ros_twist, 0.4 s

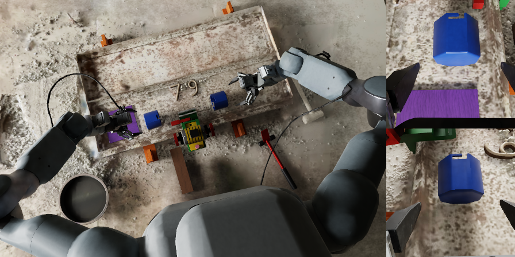R 436 -189 134, -4 64 -77, 100 7 1, 92. L 405 210 134, 7 -63 -77, -100 -9 -1, 91. Camera 140 43 1331, 16 -3 -99, -21 -98 0

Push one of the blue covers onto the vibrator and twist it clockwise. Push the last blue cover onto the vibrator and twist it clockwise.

right_twist: {linear: {x: 0.005, y: 0.017, z: -0.024}, angular: {x: -0.02, y: 0.02, z: 0.00}}
right_gripper: {position: 0.092}
left_twist: {linear: {x: 0.006, y: -0.019, z: -0.025}, angular: {x: -0.01, y: 0.01, z: 0.00}}
left_gripper: {position: 0.092}
